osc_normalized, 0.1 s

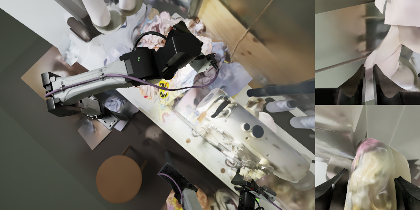R 250 -471 72, 90 22 -37, 24 -97 -1, 47. L 440 146 375, 93 16 -34, -34 -3 -94, 9. Camera 150 7 806, 11 8 -99, 65 -76 1

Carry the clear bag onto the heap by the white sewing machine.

[-0.014, -0.003, 0.014, 0.000, 0.000, 0.000, 0.93, 0.081, 0.016, -0.015, 0.003, -0.013, 0.020, 1.00]
